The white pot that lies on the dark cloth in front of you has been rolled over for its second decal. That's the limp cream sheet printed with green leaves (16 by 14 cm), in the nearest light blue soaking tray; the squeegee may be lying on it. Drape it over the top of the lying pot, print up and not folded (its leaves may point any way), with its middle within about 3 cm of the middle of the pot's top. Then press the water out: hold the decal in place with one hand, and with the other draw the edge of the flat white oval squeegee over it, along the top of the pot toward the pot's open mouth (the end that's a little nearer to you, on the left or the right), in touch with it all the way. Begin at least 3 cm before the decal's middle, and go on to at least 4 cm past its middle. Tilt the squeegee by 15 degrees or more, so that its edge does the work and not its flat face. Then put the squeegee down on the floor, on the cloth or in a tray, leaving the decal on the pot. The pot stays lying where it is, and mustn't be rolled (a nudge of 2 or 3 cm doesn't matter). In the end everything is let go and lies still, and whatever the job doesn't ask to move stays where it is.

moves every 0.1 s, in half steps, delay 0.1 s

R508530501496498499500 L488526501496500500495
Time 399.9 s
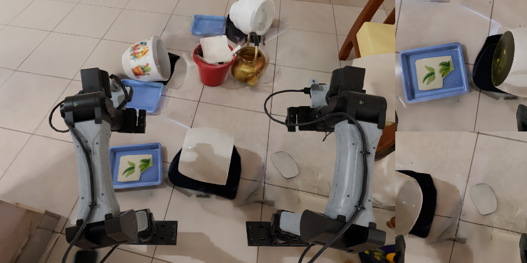C559 R576643343499588547600502500098 L441645345503589545600499496098

R516558502492494499500 L476552505492498501495
R520578502490490497500 L467570506490498501492
R516550500494492497500 L476546505494500501492
R514548498496490499500 L476546505494502501492
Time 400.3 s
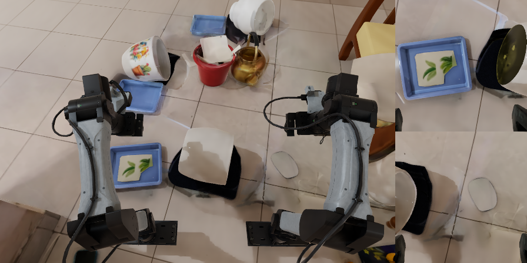C559 R578655344498592540600501502098 L438655345502592539600499498087

R516556502496490499500 L471552510496502500492
R520574502492490499500 L465570508492502501492
R510550501494490499500 L478552505492504499492
R512552502494490501500 L479552507492504499492
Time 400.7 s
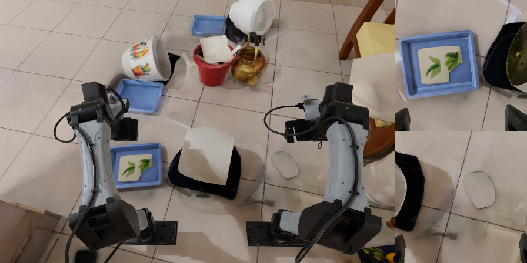C559 R581664344499593537600499505098 L433663346501593536600499500077

R517564506494490499500 L473556509494502499492
R521582503490488499500 L467572510492500499492
R512562501490490501500 L478554505492502499492
R514560500490490501500 L478552505492502499492
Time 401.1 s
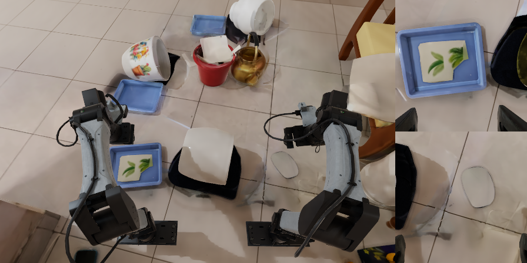C559 R584674344498595532600499510098 L429674347501595531600499501065

R519564504492490499500 L471556508494502501492
R523580503490490499500 L465572508490500499492
R514560500490492501500 L476554503490502499492
R516560498490492499500 L474554503492502501492
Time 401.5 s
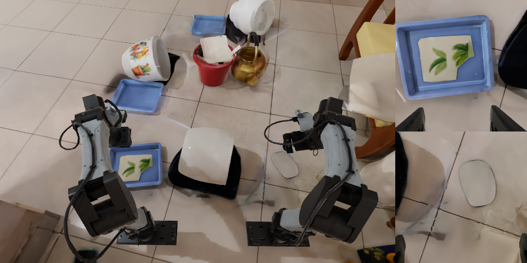C559 R587687345497597526599500514098 L425685348502597525600498501051

R521566503492490497500 L467558508492502503492
R526584501488490498500 L460574505488500501492
R520564496490492499500 L472556501490500501492
R520562496490492497500 L472554499490500501492
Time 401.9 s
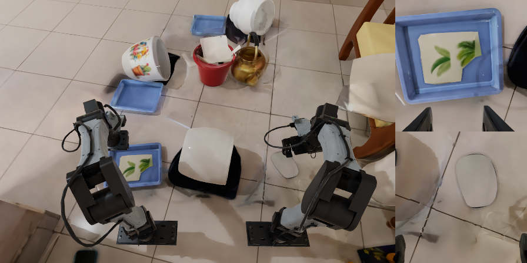C559 R590698345496598520598500519098 L420695349502598520600498502039

R522564499492492497500 L467558506492500503492
R524582499488490498500 L460576505488500501494
R517564492488492499500 L473558497488502501500
R517562494488492498500 L471556497490502501500
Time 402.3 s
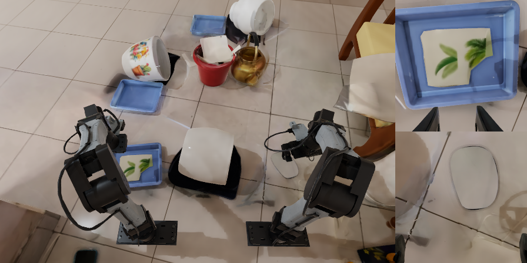C559 R593709346496599515597500523098 L416705350502599515600498503030

R524566499490492497500 L466558504492500503500
R528584499488492498500 L460576505488500501500
R519564490488494499500 L471558497488500501500
R517562492490492497500 L470554500490500501500
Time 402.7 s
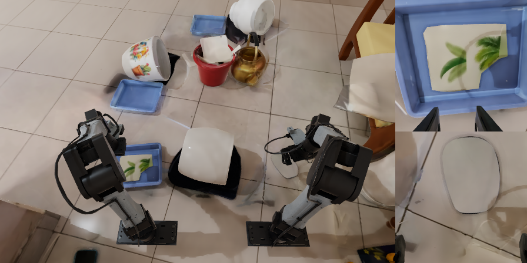C559 R596720346497600509596500526098 L412715350502600509600497504030

R522566499490490497500 L463556509493500505500
R524578497488490498500 L459566509490500503500
R519562494488494499500 L465548510492500503500
R520546502494494497500 L462532517
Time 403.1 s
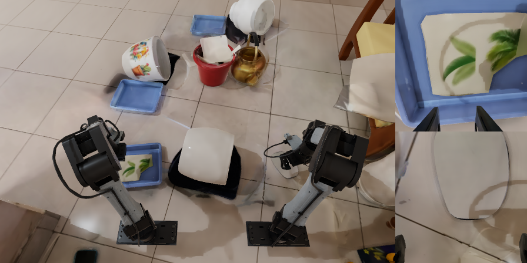C559 R598730346497600504595502530098 L410725349503600503600497505030

R521538507498494496500 L457522528503500508500
R523536509498494496500 L459524525501500506500
R521530509 L465524523
R522522513500498496500 L468516522501502506500
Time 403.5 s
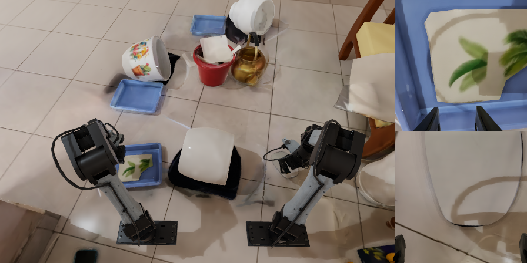C559 R599738344498600499594503533098 L406732349503600499600497506030

R520518516 L468510522503502506500
R520516516501498496500 L469508524503500506500
R520514516 L470508522503500506500
R520514514500498498500 L470510522503500506500
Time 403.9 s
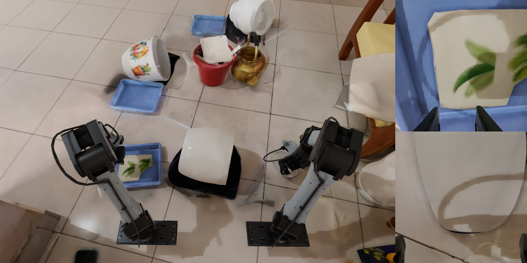C559 R600741345498600498594502534098 L405735350503600498600497506030

R520516514 L470510520503500506500
R516510514 L472506522505500505500
R514504512 L476500519505500505500
R514500514 L478496521507502505500
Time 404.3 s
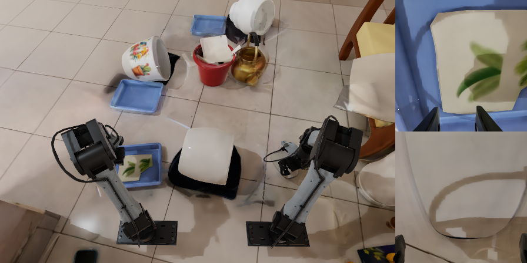C559 R601743345498600496594503535098 L404737350503600497600497506030

R514500514 L478494521507502505500
R512500515 L478494519505502505500
R512500513 L480494517505500505500
R509500511 L484496514
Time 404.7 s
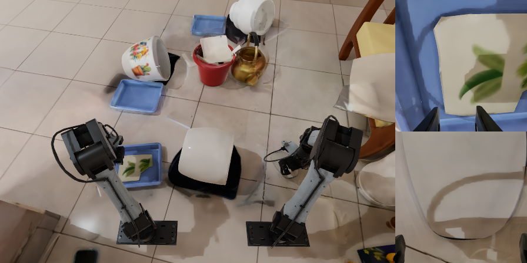C559 R602743346499600497594502535098 L403736351501600498600499506030

R507500505 L491500507
R502500504 L495500505
hold
hold
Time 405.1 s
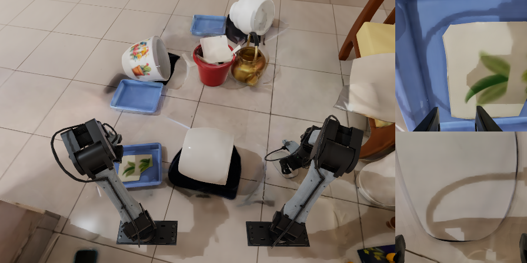C559 R603743346499600498594502535098 L401736352500600499600500506030

hold
hold
R500510498 L498526498
R500522496 L494554497
R499530492 L495574491
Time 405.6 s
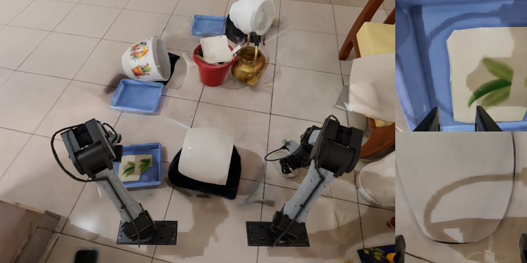C559 R603744347500600499594500535098 L400739354498600502600501506030

R496534486 L502582482493502495500
R494524485 L506554481493502495500
R492512483 L508526483
R494506485 L505504491
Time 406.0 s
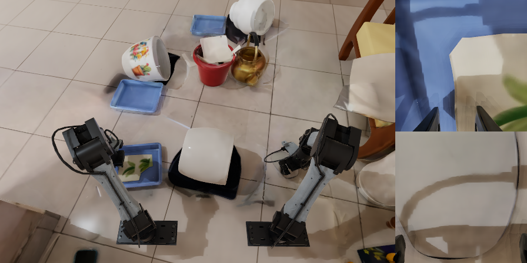C559 R604747348500600499594500535098 L399749352500600499600500506030

R494504485 L505500495
R494504485 L505500495
R492504485 L505500495
R492504485 L505500495
R495502489 L505500495
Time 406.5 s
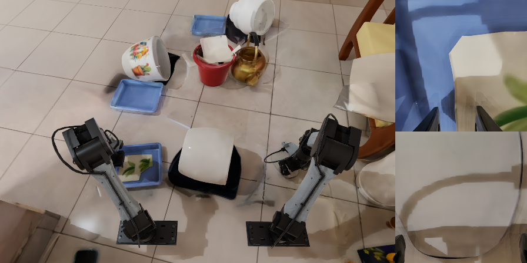C559 R603748346499600498594501535098 L399749352500600499600500505030

R498508496 L505508495
R498516500 L505516495
R498520500 L505522493
R494520499 L509526489
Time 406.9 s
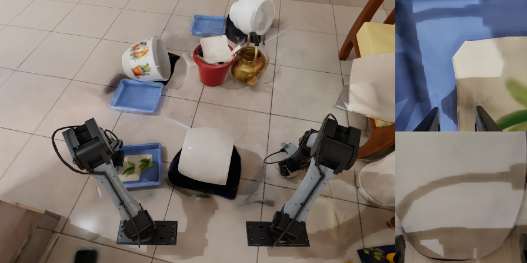C559 R603749346500600499594501535098 L399749353499600501600501505030

R494512501498500500495 L510524485496500497495
R496506502498500500495 L510518485496500497495
R496504502500500500492 L508512487496500499492
R496504502500500500492 L509512489496500499492
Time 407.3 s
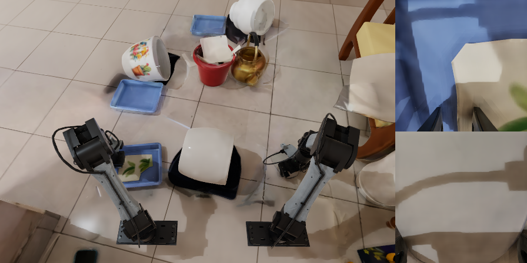C559 R603751346499600498594501535092 L399751353499600501600501505023

R496504502500500500492 L509512489496500499492
R496504502498500500492 L509510489496500497492
R496504502498500500495 L509510489498500496492
R498504502500502500495 L507510491498500498494
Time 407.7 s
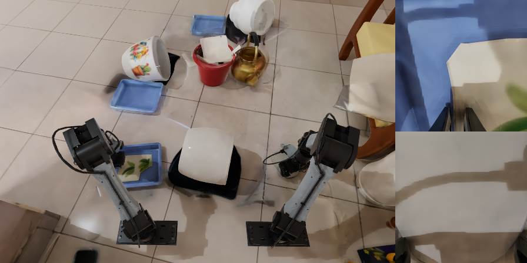C559 R603751346500600498594501535088 L399751353500600501600500505012

R498502500500502500506 L505510491496500499495
L505508491496500499495
L505508491496500499495
L505508491496500499495
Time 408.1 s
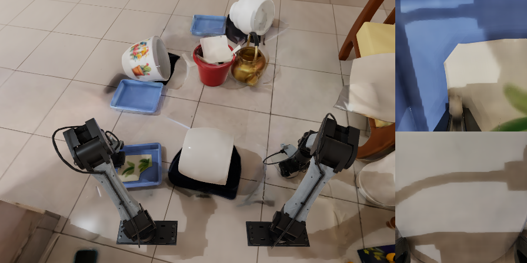C559 R603751346500600498594501534088 L399751353500600501600500505009

R501490506 L501496496498500500506
R503476510504502498500 L500486500500500502500
R503454510504500498500 L508458499
R501432506502500500500 L516430498498500500500
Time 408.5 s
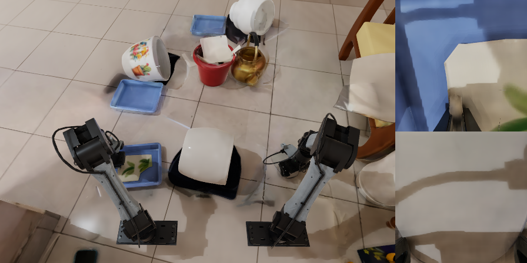C559 R603751346499600498594501534088 L399751353500600501600500505009

R503408510 L518402502
R511388527511498495500 L511380525511498507500
R517374536515498492500 L511358541517498510500
R517368536515498492500 L521350536515498508500
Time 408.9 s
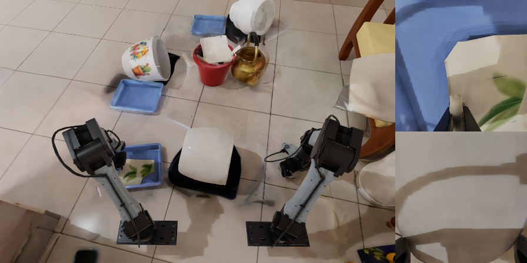C559 R601740343496600492594506533089 L405740348504600494600497504009

R516368532515498492500 L527348537515496508500
R514368531515498492500 L527346541517496510500
R513400527515498492500 L516364550522496511500
R511432527515498492500 L503386554524494511500
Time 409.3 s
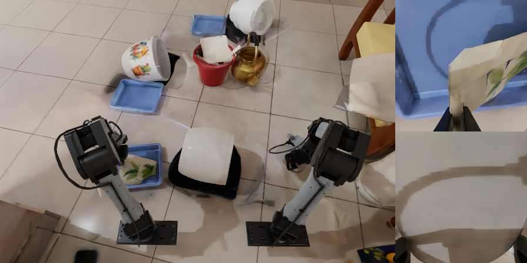C559 R602726344497600492594506533089 L412725346505599490600495503008

R508458519511498495500 L498408547521494509500
R506464513509498495500 L497420541519494510500
R506464513509498495500 L497422541519496510500
R506464513509498495500 L495422543521496509500
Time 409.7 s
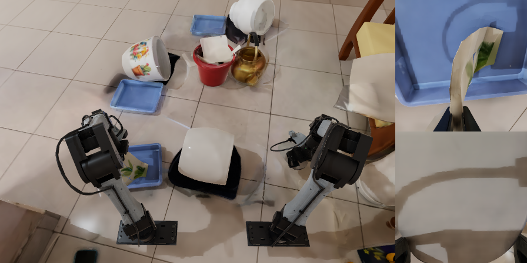C559 R603723345498600494594504533089 L414718347504599491600496504008

R506468515509498495500 L495424541521496509500
R506476513508498497500 L495426541521498509500
R501488506 L497426541521498509500
L495428539521498509500
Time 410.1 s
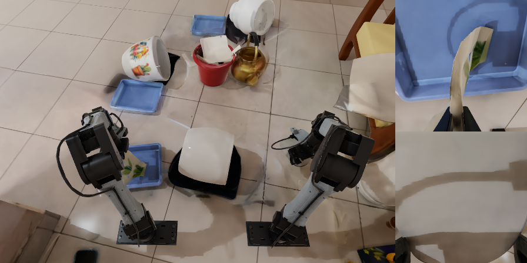C559 R604719347500600498594501533089 L415715348504599491600496504008

L493432537521496509500
L491436537521496509500
L491440537521498509500
L491442537521498509500
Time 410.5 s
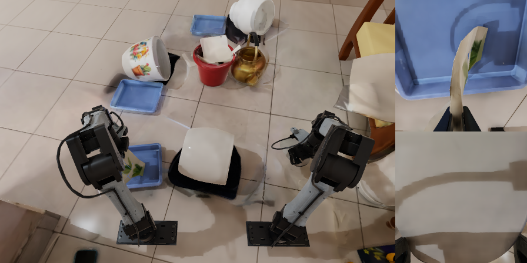C559 R604719347500600498594501533089 L415714348504600491600497505008

L491440537521498509500
L492450531517498508500
L496470517510498503500
L500492504
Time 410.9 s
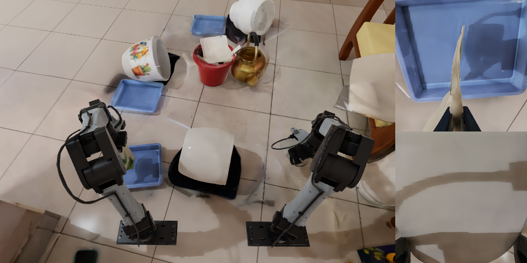C559 R604719347500600498594501534089 L414707353500600500600500505008

hold
hold
hold
hold
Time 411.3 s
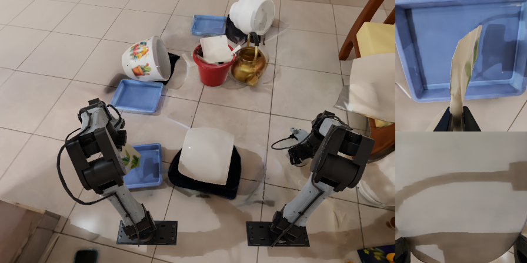C559 R604719347500600498594501534089 L414706353499600500600500506008

hold
hold
hold
hold
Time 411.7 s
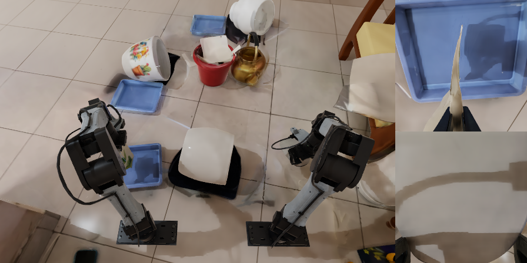C559 R604719347500600498594501534089 L414706353499600500600500506008

hold
hold
hold
hold
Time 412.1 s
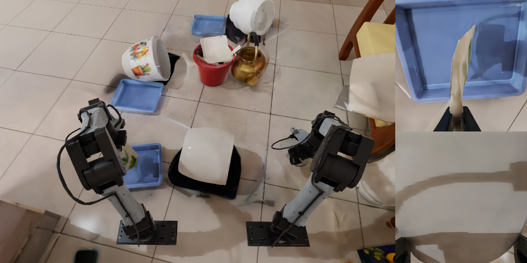C559 R604719347499600498594501534089 L414706353499600500600500506008

hold
hold
hold
hold
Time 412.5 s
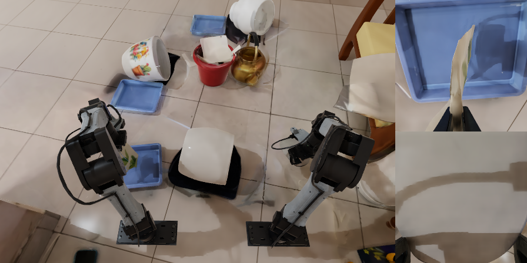C559 R604719347499600498594501534089 L414706353500600500600500506008

R488490499502502504500 L523488489498516500500
R476480501503502510500 L546476478498532500500
R466472502504504516500 L565468470500546502500
R464472504506506517500 L568468465500554502500
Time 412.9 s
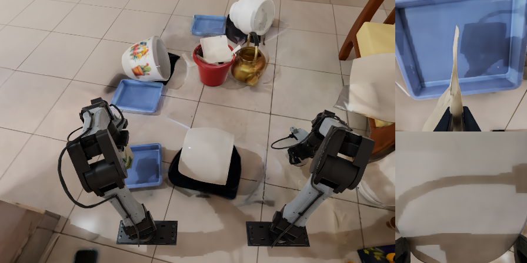C559 R600716346495600498594505534089 L419702351500600501600500495008

R465470510508506517500 L568472461498554500500
R465468512508508517500 L564476462496556500500
R463468513508508519500 L566478464496556500500
R463468513508508519500 L564478464498556500500
